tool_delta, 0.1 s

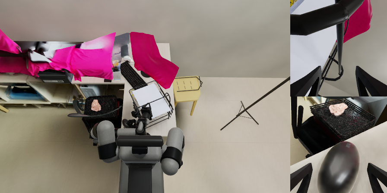R -136 1284 455, -72 43 54, 55 -10 83, 79. L 43 1012 498, 23 33 92, -17 -91 37, 49. Camera 1314, 1 87 50, 100 -1 0

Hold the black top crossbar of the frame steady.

R509494494496513502501 L500500500500500500501
